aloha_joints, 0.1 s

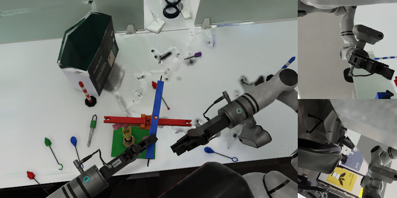R joints -9 88 -92 -101 135 84 -205, 186 -83 361, 5 100 -3, -41 5 91, 28. L joints -20 -74 122 111 33 40 4, 235 -34 384, 3 -100 -9, 7 9 -99, 14. Camera 124 49 1017, 30 -20 -93, -57 -82 0
[-0.357, -1.297, 2.138, 1.936, 0.575, 0.693, 0.074, 0.22, -0.153, 1.533, -1.607, -1.768, 2.354, 1.461, -3.577, 0.44]

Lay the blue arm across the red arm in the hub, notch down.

[-0.290, -1.378, 2.168, 1.911, 0.605, 0.661, 0.143, 0.00, -0.020, 1.475, -1.586, -1.767, 2.346, 1.444, -3.520, 0.45]
